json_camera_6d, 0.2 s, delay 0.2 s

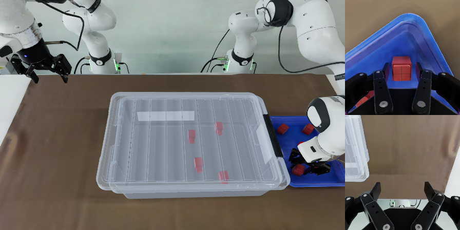R -384 -107 728, -4 52 85, -100 1 -5, 88. L 507 215 915, -3 57 82, -85 -44 28, 50. Camera 886, 3 -59 -80
{"right": {"position": [-0.384, -0.107, 0.728], "rotation": [0.039, 0.851, -0.524, -0.998, 0.012, -0.054], "gripper": 0.088}, "left": {"position": [0.507, 0.215, 0.915], "rotation": [-0.523, 0.688, -0.503, -0.852, -0.444, 0.279], "gripper": 0.050}}

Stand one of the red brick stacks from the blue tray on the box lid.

{"right": {"position": [-0.384, -0.107, 0.728], "rotation": [0.039, 0.851, -0.524, -0.998, 0.012, -0.054], "gripper": 0.088}, "left": {"position": [0.506, 0.225, 0.930], "rotation": [-0.523, 0.683, -0.510, -0.852, -0.435, 0.292], "gripper": 0.050}}
